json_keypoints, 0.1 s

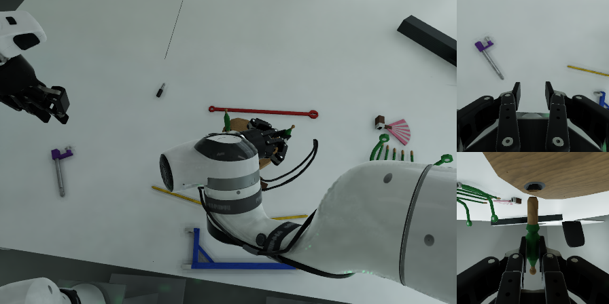R 488 -95 198, 58 -68 -45, 77 63 5, 16. L 391 418 312, 0 0 -100, 5 -100 0, 38. Camera 140 8 756, 45 5 -89, 14 -99 1
{"right": {"points": [417.8, -14.2, 252.2, 473.9, -106.7, 197.3, 501.4, -84.1, 198.9]}, "left": {"points": [390.9, 417.3, 431.6, 392.2, 388.8, 311.5, 389.5, 446.4, 311.6]}}

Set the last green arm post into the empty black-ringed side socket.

{"right": {"points": [418.1, -9.4, 243.4, 479.5, -97.1, 188.3, 495.1, -84.6, 189.3]}, "left": {"points": [390.8, 417.3, 431.6, 392.2, 388.8, 311.5, 389.5, 446.2, 311.6]}}
